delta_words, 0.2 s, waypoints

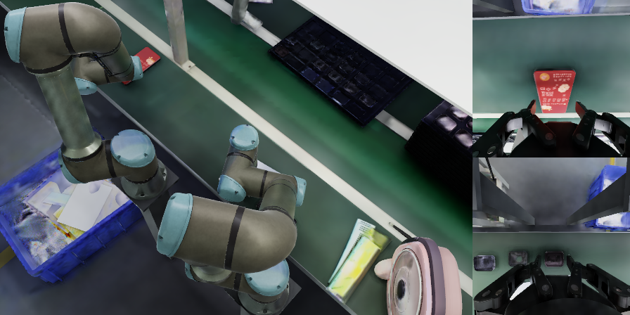R 23 1389 623, 0 100 0, -73 0 69, 62. L -387 1378 1118, 41 82 40, -70 0 71, 87. Camera 1418, 0 89 46, 100 0 0

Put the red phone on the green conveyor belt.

R right 6 up 40 away 17 tipaway 0 close 1 L right 15 down 13 away 12 tipnear 1 ccw 1
